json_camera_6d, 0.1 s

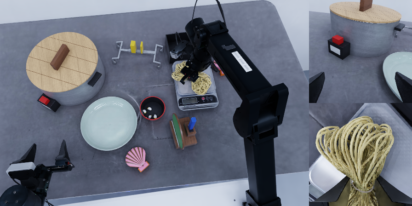R 139 -98 809, -7 37 93, 66 -68 32, 29. L -320 131 667, -5 -78 63, 99 -12 -8, 88. Camera 763, -2 -40 -92
{"right": {"position": [0.139, -0.098, 0.809], "rotation": [-0.749, -0.635, 0.190, 0.658, -0.681, 0.321], "gripper": 0.029}, "left": {"position": [-0.320, 0.131, 0.667], "rotation": [-0.136, -0.616, -0.776, 0.990, -0.120, -0.078], "gripper": 0.088}}

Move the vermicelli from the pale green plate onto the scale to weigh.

{"right": {"position": [0.137, -0.098, 0.810], "rotation": [-0.750, -0.636, 0.181, 0.656, -0.680, 0.327], "gripper": 0.029}, "left": {"position": [-0.320, 0.131, 0.667], "rotation": [-0.135, -0.616, -0.776, 0.990, -0.120, -0.077], "gripper": 0.084}}
